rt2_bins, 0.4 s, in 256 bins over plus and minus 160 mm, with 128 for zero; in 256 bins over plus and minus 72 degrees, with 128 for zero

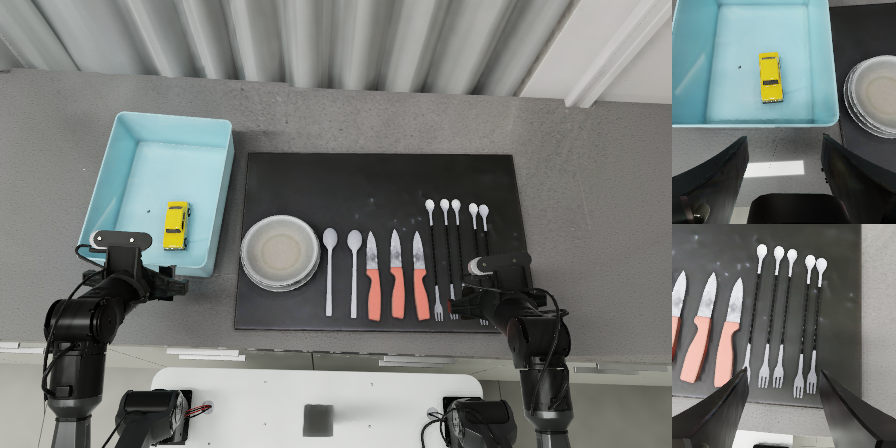R 206 -283 128, 50 0 -87, 11 -99 6, 59. L 212 283 163, 54 -2 -84, -5 -100 -1, 59. Camera 0 -1 921, 38 -2 -93, 3 -100 3

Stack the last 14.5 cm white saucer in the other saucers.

0 128 127 128 128 128 127 100 128 128 128 128 128 128 102
